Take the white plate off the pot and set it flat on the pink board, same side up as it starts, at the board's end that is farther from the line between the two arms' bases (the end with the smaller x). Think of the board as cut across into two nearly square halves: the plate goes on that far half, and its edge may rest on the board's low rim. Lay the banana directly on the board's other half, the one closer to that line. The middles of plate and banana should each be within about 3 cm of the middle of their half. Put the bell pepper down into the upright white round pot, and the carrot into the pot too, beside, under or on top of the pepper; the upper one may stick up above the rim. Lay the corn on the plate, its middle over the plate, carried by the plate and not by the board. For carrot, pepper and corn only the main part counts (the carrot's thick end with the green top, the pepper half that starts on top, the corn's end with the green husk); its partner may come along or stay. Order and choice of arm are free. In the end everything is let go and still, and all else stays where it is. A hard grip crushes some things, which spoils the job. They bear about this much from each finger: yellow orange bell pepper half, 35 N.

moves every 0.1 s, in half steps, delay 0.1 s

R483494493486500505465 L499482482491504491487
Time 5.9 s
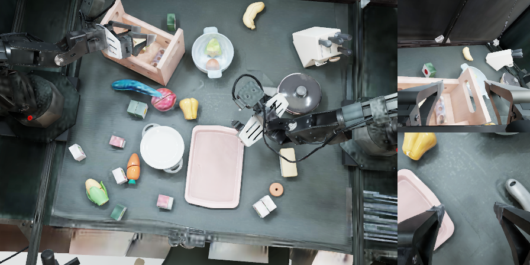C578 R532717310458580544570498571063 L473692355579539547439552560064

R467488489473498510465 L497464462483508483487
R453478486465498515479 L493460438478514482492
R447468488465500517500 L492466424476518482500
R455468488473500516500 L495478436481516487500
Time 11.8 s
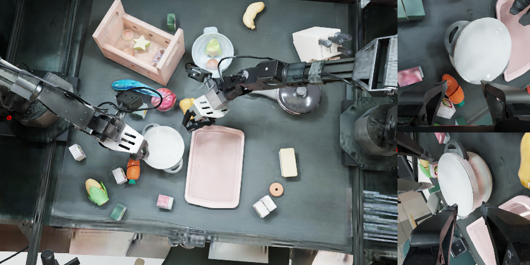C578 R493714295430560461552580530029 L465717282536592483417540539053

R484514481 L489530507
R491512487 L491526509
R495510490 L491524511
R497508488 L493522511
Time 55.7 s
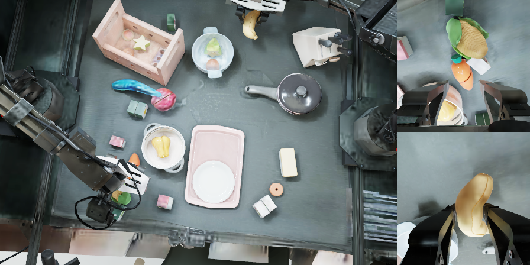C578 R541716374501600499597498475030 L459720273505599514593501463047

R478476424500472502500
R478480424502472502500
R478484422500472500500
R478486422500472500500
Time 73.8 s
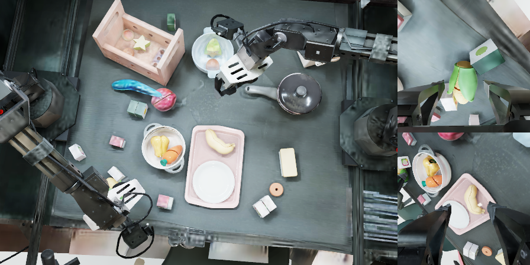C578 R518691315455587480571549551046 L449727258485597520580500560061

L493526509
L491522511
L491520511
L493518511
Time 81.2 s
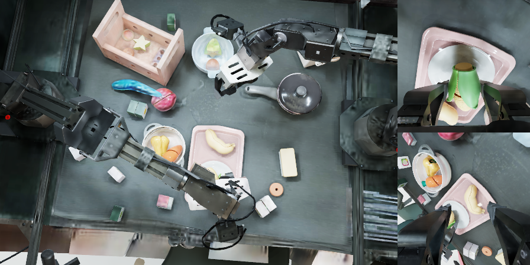C578 R518691315455587480571549551046 L513726265494597524597500524045

hold
hold
hold
L500498500498502500519
L500498500500502500519
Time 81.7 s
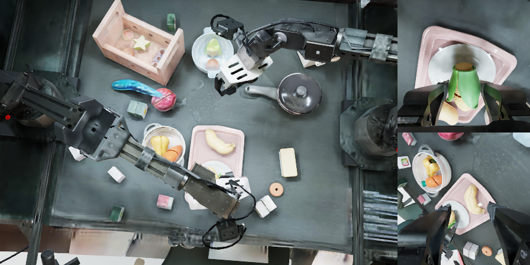C578 R518691315455587480571549551046 L513727265493597524597501525047

L500498500498502500513
hold
hold
L502494498
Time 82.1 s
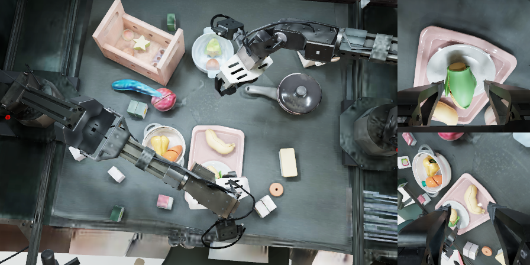C578 R518691315455587480571549551046 L513727265493597524597501524061

L502494500
L504468494
L505444488
L490414479
L474400472
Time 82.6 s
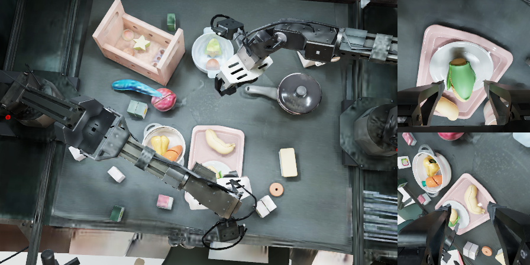C578 R518691315455587480571549551046 L513723265492597525597502524061

L452414474
L442432475
L442458481
L449472486
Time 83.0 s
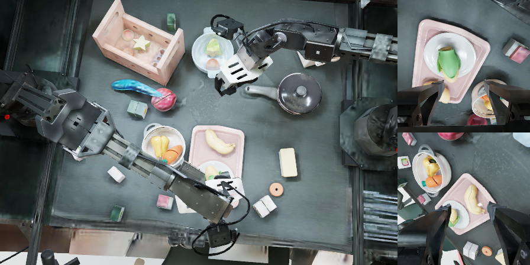C578 R518691315455587480571549551046 L506711263492597524597502524061

L457480489
L473482490
L477486490
L477488488
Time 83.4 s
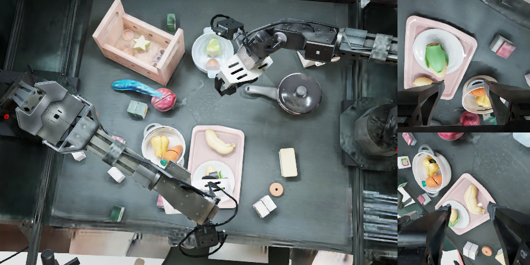C578 R518691315455587480571549551046 L500709263492597524597502524061

L475488488
L477488488
L479488488
L477490488
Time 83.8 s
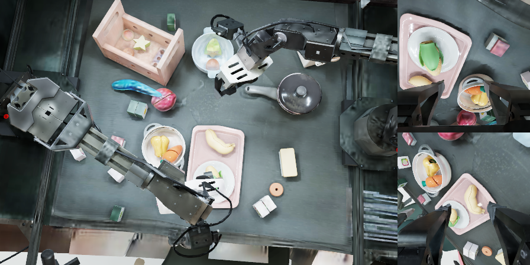C578 R518691315455587480571549551046 L497708263492597524597502524061

L479492488
L485492487
L491492489
L493494491
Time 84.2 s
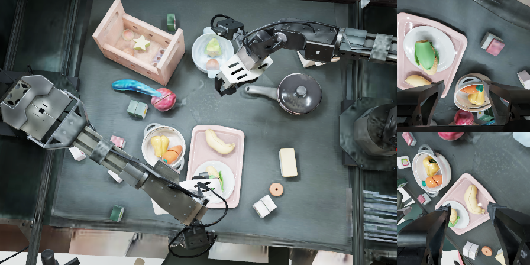C578 R518691315455587480571549551046 L495708263492597524597502524061

L495492490
L495492490
L495494490
L495494492
L498496494
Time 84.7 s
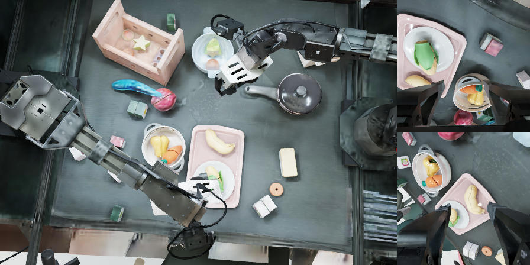C578 R518691315455587480571549551046 L494707263493597524597501524061

hold
hold
hold
hold
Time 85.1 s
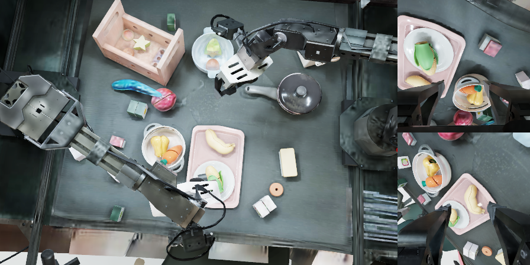C578 R518691315455587480571549551046 L494707262493597524597501524061

hold
hold
hold
hold
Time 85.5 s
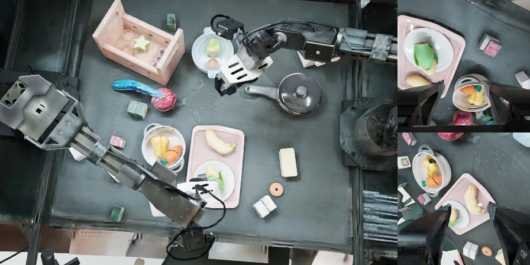C578 R518691315455587480571549551046 L494707262493597524597501524061

hold
hold
hold
hold
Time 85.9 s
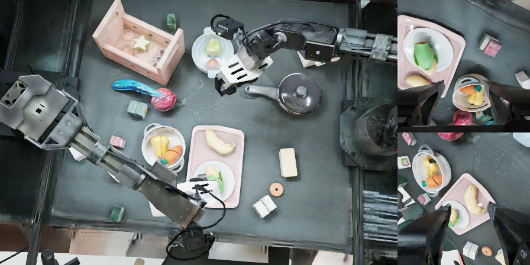C578 R518691315455587480571549551046 L494707262493597524597501524061

hold
hold
hold
hold
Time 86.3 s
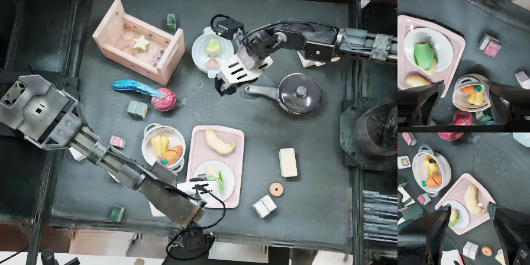C578 R518691315455587480571549551046 L494707262493597524597501524061

done
